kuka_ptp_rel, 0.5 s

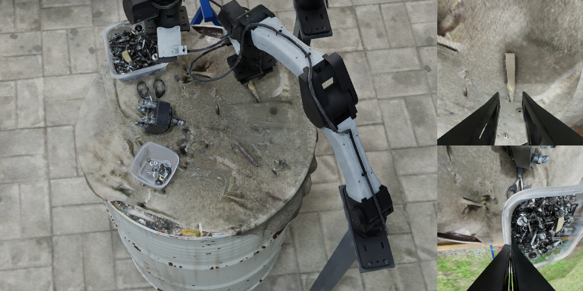R joints 19 115 103 -70 3 -74, 400 -182 130, 16 0 -99, 99 4 16, 2. L joints -64 134 114 -72 0 11, 200 -91 42, -1 2 -100, -96 -27 0, 38. Camera 409 686 1533, -6 -38 -92, -99 16 0

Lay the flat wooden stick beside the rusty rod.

R: GRIP(0.0)
L: PTP_REL {A1 -0.07, A2 1.83, A3 -3.15, A4 4.60, A5 -0.10, A6 0.25}
L: GRIP(38.7)
